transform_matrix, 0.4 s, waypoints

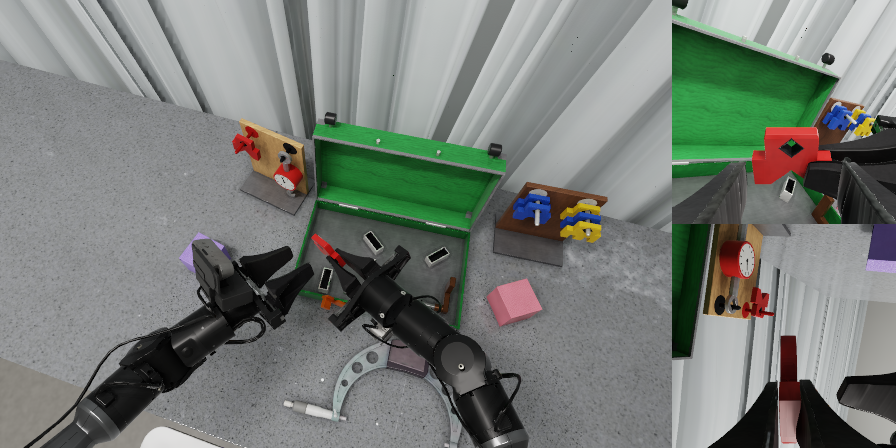R 392 79 205, 50 82 -29, -87 47 -17, 9. L 361 139 222, 82 -56 -7, -48 -75 45, 51. Camera 156 12 807, 43 13 -89, 29 -96 0
right matrix: 0.000 -0.867 0.498 0.392 -0.338 0.468 0.816 0.079 -0.941 -0.168 -0.293 0.205; gripper: 0.009
left matrix: 0.306 -0.478 0.824 0.361 0.337 -0.755 -0.563 0.139 0.890 0.450 -0.070 0.222; gripper: 0.051

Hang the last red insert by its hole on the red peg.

right matrix: 0.010 -0.872 0.490 0.390 -0.343 0.457 0.821 0.079 -0.939 -0.176 -0.294 0.205; gripper: 0.000
left matrix: 0.285 -0.477 0.832 0.399 0.358 -0.752 -0.553 0.118 0.889 0.455 -0.044 0.223; gripper: 0.052
